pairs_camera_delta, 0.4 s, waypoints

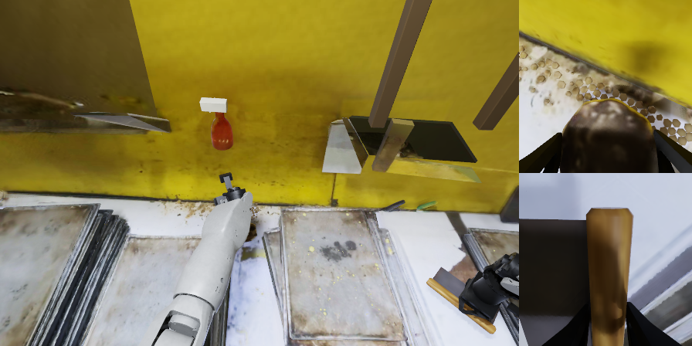R 560 360 697, 1 71 70, -77 45 -45, 29. L -112 115 971, -22 15 96, 93 -26 26, 71. Base. Camera 858, -2 -71 -70

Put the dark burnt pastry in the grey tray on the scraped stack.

R: position x=+45 y=-1 z=+1 rotation rx=+0.2 ry=+11.6 rz=+11.2 grip=-4 | L: position x=+0 y=+0 z=+0 rotation rx=+0.0 ry=+0.1 rz=-0.1 grip=-5 | base forward=+0 left=+0 turn_left=+0.0
